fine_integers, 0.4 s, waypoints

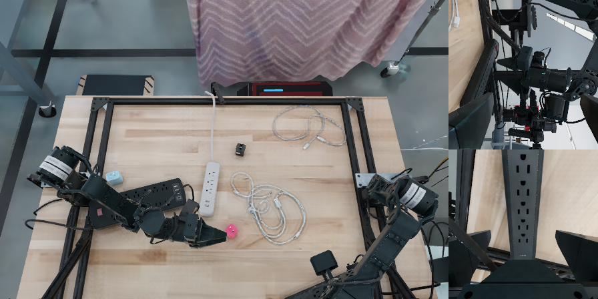R -272 -283 88, 9 -23 -97, 93 36 0, 80. L -152 20 171, -13 -99 -2, -1 -2 100, 70. Camera -305 16 1047, 42 0 -91, 0 -100 0
-27217,-28269,8800,16561,24141,-2142,7980,-15190,1992,17135,15847,-1146,-971,6973

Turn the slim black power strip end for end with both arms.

-26946,-29576,3288,16682,24055,-2158,7430,-15190,1992,17135,15847,-1146,-971,7024
